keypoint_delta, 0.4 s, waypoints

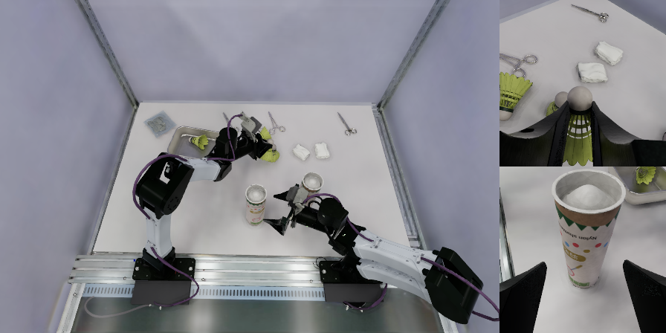R 66 813 336, -91 12 41, 41 -3 91, 84. L 61 820 596, 82 14 56, 58 -19 -79, 20. Camera 963, -1 86 52, 100 1 0

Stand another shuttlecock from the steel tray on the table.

R500500500498500496502500504 L575567505521442430539427451
